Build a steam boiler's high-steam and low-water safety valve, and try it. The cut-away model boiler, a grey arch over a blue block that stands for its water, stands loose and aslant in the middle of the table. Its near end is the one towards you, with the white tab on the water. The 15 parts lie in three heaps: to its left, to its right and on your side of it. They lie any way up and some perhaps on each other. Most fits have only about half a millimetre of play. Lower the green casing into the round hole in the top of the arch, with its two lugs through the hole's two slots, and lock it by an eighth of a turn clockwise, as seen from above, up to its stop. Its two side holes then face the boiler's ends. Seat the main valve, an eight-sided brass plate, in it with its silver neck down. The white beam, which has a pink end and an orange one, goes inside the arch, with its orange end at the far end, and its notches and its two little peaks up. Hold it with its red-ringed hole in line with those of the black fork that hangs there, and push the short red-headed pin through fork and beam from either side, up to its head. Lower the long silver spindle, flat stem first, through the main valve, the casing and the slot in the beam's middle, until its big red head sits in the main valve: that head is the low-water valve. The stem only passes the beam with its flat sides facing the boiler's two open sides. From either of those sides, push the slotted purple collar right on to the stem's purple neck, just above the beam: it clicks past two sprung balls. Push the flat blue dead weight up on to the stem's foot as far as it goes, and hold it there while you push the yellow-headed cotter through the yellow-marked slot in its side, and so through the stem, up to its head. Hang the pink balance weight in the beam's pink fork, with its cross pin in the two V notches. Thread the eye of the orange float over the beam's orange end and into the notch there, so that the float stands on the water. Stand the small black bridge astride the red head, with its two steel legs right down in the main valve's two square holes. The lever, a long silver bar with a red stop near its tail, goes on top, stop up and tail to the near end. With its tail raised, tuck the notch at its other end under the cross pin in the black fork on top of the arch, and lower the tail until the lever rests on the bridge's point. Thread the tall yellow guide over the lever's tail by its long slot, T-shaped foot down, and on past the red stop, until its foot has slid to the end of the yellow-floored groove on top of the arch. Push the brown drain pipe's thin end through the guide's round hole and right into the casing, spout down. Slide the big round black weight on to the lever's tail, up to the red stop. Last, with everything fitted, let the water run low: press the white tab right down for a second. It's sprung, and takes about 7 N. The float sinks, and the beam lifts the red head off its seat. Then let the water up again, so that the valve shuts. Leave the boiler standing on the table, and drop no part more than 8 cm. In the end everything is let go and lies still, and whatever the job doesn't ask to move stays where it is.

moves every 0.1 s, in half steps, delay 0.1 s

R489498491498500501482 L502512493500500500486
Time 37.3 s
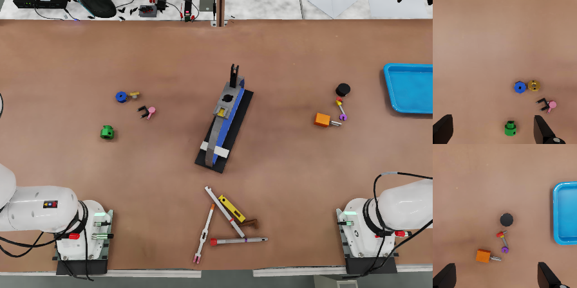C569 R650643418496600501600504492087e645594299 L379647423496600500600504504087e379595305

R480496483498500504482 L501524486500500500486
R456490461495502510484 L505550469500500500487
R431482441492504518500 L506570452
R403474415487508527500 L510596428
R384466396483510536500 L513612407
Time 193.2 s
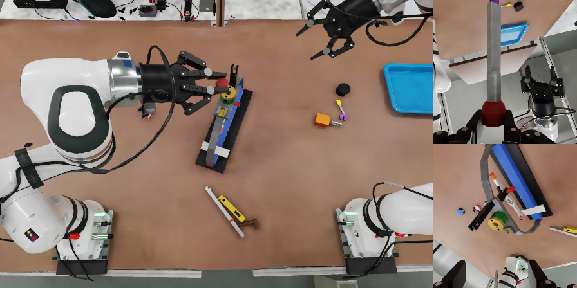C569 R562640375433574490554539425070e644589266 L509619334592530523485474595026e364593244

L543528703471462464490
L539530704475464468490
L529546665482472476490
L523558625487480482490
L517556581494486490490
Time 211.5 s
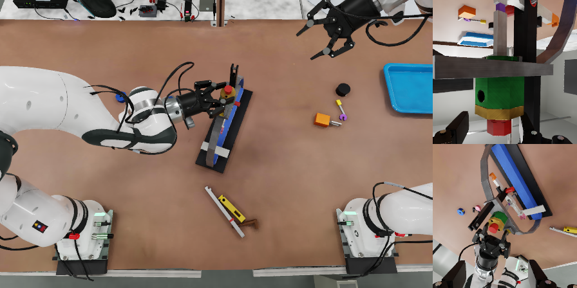C569 R562640375433574490554539425069e644589266 L516687369590512541459501591059e398591288

R543550510501494489485 L458478491
R564574513503490485500 L438476480
R588602519503482476500 L413468475509506508500
R604620526501476470500 L396456474519514516500
R611630531498466467500 L384440491530528529500
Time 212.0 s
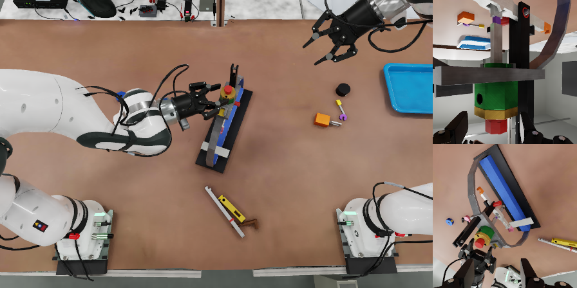C569 R572650375441580488560534428054e644589268 L510688368590514541459498591060e396590285

R611634534494460466500 L379432509538536538500
R611634534488454468500 L382430528544540544500
R609630535482450470500 L391434536546544547500
R609624538479448476500 L402442537546548545510
R610622542476448478500 L412444542548550543510
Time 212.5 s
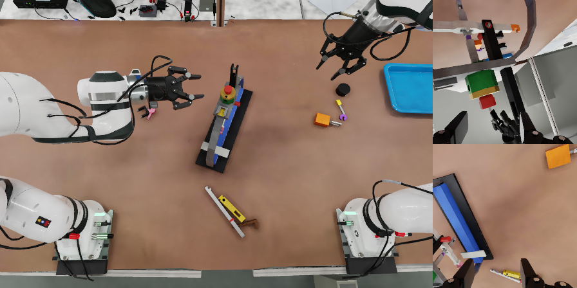C569 R592676378463590475581517443054e642590280 L490681370593530521490466594060e387587275

R613624542474450485500 L422444544547556539509
R616626543474450488500 L426444546546558535500
R617630541475458492500 L428444549545562530500
R619630540478464496500 L431448554543564529500
R619632537482476500500 L433450560543570526500
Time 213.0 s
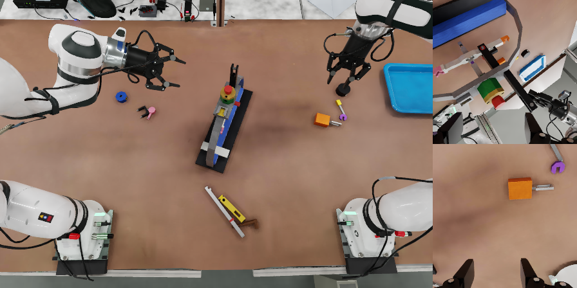C569 R612700382483588456594502467054e640595301 L475673376587549498534442575070e384587276

R619632537487484500500 L435452569544572523500
R621634539493490501500 L439446576541574520500
R621636536496492501500 L442440579540576519500
R615634533497492503500 L457428582536574514500
R610632529495494504500 L471420583533572514500
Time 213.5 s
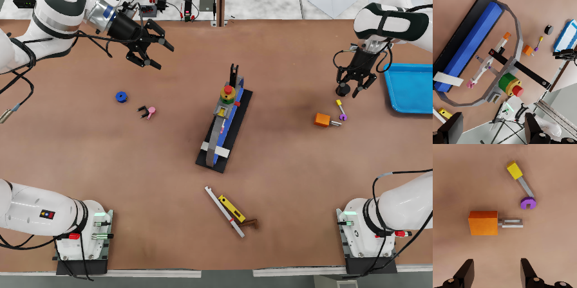C569 R634724387486586451596500472054e642603317 L465664384575562475567433533070e385590289

R584618518494494502500 L484422577526560512500
R562604507494494502500 L490426572522550510500
R534576500496492501500 L493444559516536510500
R517554496496492501500 L492458546513524510500
R510530496497492503500 L490474535509514508500
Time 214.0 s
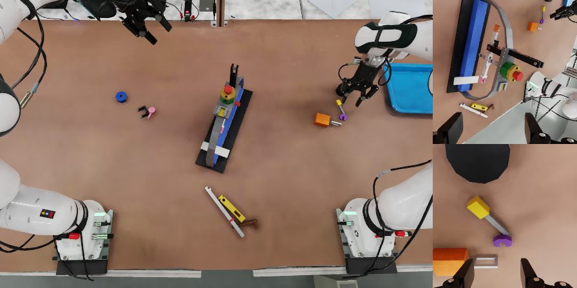C569 R646743388486586451596500472054e645610326 L464652394563567460573432500070e388596307

R509516498497494503500 L488482523508508509500
R508512501498494501500 L485488516508504509500
R508512501498494501500 L484488512506502510500
R507510499497494503500 L484488509506502510500
R507510496497494503500 L485490507505502509500
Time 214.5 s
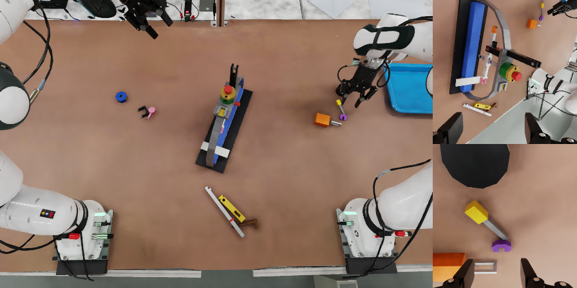C569 R646745388486586451596500473054e645611327 L464650396561568458573432496070e389599311

R506510498497494503500 L488490508504500507500
R506510498 L494494505
R503506500 L498498504
R503502503
R501498504
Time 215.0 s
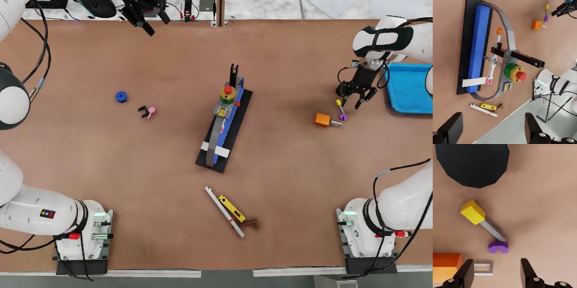C569 R647747387487585450597500475054e645612328 L462649397558571460575434493070e389599312

R501496504
R498496501
hold
hold
hold
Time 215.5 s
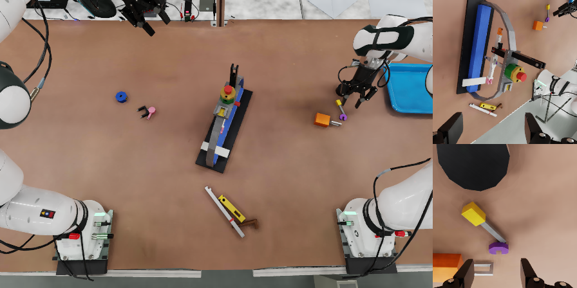C569 R647746388486585449597501475054e646612329 L462649397558571459576435495070e389600312

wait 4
R499508496
R498516491
R497528484497500500500
R495538478
R493542477498500501500
R492542475
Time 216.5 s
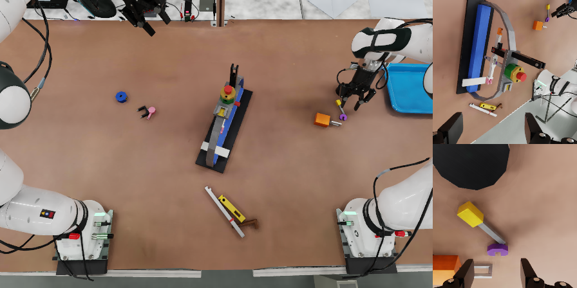C569 R646749386486584447597500476054e646614330 L462649397558571459576435495070e389600312

R492536478
R491532481
R493526482
R491522484
R493518485
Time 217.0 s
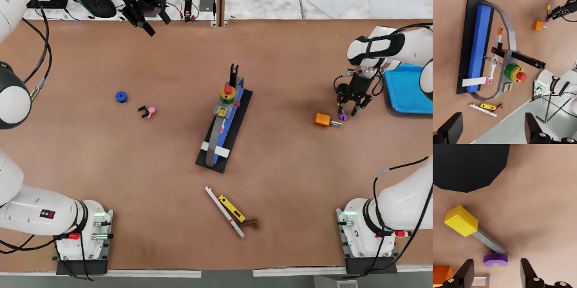C569 R646755383487583446597500476054e645615332 L462649397558571459576435495070e389600312

R492516488
R492512491
R493510492
R493508495
R493506495
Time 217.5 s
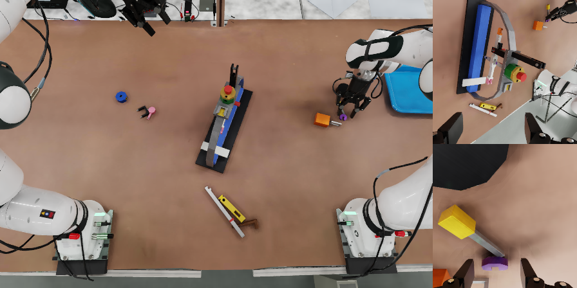C569 R646757381487583446597500476054e645616332 L462649397558571459576435495070e389600312

R493506495
R493506495
R493504495
R493500495
R493496498
